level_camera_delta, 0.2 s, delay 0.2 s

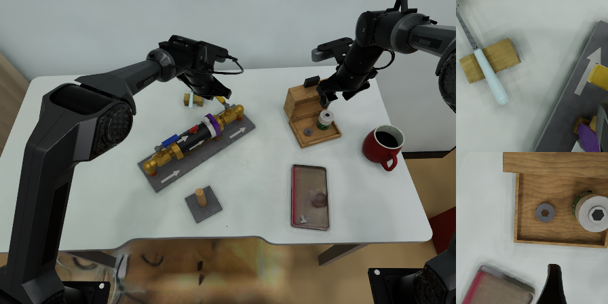R 249 563 460, -6 99 9, 93 2 37, 59. L -68 597 510, 15 94 32, 89 1 -45, 0. Camera 728, -3 87 48, 100 3 0

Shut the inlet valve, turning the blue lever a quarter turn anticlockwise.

R502491505504499499501 L494483496498500500500
